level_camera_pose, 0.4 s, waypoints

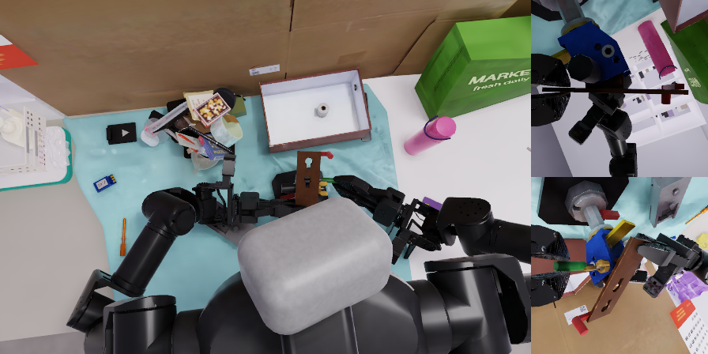R 182 971 143, -84 24 48, 3 -87 49, 13. L 98 960 74, 100 1 -3, 0 -90 -43, 5. Camera 1116, 0 99 16, 100 0 0
R545743286416524548503413549013 L524740268600501497500410457005

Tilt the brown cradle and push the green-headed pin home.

R543742286416523548504413549000 L525740268600501497500410457000
